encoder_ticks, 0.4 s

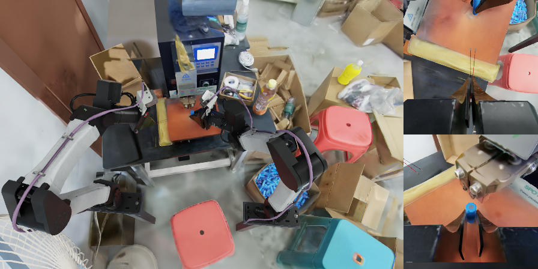R joints 34 100 44 45 -31 -6, 339 27 127, 42 89 -16, 91 -42 0, 14. L joints -9 65 54 -39 36 33, 265 171 176, 42 -67 -62, -84 -54 2, 1. Camera -121 -33 861, 45 2 -89, 8 -100 1
2434,3184,2548,2561,1700,1982,14,1940,2790,2666,1608,2458,2427,1

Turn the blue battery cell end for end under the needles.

2434,3188,2547,2559,1701,1986,0,1940,2790,2666,1608,2458,2427,0
